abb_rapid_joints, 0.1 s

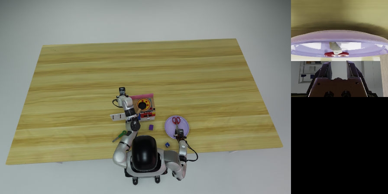R joints 20 -18 -10 4 15 7 20, 244 -258 47, 87 3 -50, -3 100 0, 23. L joints -92 -12 60 36 87 76 -37, 441 134 275, 65 6 -76, -10 99 0, 30. Camera -110 -7 1299, 46 -1 -89, -4 -100 -1
T_ROB_R: MoveAbsJ [19.8,-18.4,-10.3,4.5,14.8,7.2,19.5], vmax, fine, tool0;
T_ROB_R: g_MoveTo 23.3;
T_ROB_L: MoveAbsJ [-91.7,-11.6,59.7,36.4,86.7,75.9,-37.2], vmax, fine, tool0;
T_ROB_L: g_MoveTo 30.0;

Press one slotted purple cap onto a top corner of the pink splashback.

T_ROB_R: g_MoveTo 22.8;
T_ROB_L: MoveAbsJ [-91.3,-11.5,59.8,37.0,86.5,75.7,-37.2], vmax, fine, tool0;
T_ROB_L: g_MoveTo 0.0;
